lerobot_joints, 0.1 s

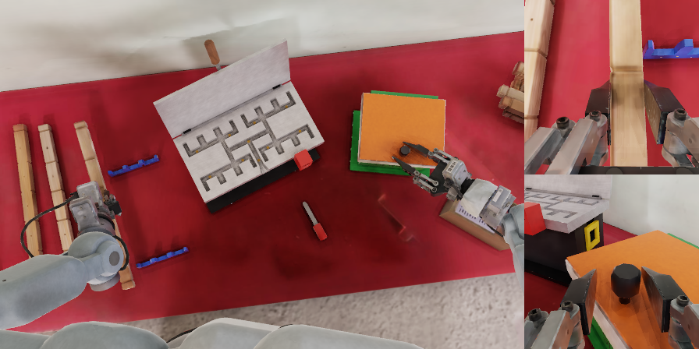R joints -45 47 -19 54 41 36 -49, 474 -180 160, 45 86 -25, 89 -46 6, 39. L joints 74 -23 21 -96 -93 -16 -38, 295 469 62, 50 29 -82, 47 -88 -2, 24. Camera 122 68 1431, 20 3 -98, 16 -99 0
{"right_j1.pos": -44.8, "right_j2.pos": 47.3, "right_j3.pos": -19.1, "right_j4.pos": 54.0, "right_j5.pos": 41.3, "right_j6.pos": 35.6, "right_j7.pos": -48.6, "right_grip.pos": 38, "left_j1.pos": 74.2, "left_j2.pos": -22.8, "left_j3.pos": 20.7, "left_j4.pos": -96.2, "left_j5.pos": -92.5, "left_j6.pos": -15.6, "left_j7.pos": -38.2, "left_grip.pos": 24}

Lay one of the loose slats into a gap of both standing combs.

{"right_j1.pos": -44.8, "right_j2.pos": 47.3, "right_j3.pos": -19.1, "right_j4.pos": 54.0, "right_j5.pos": 41.3, "right_j6.pos": 35.6, "right_j7.pos": -48.6, "right_grip.pos": 40, "left_j1.pos": 71.1, "left_j2.pos": -29.1, "left_j3.pos": 22.1, "left_j4.pos": -99.6, "left_j5.pos": -87.9, "left_j6.pos": -14.2, "left_j7.pos": -46.5, "left_grip.pos": 0}
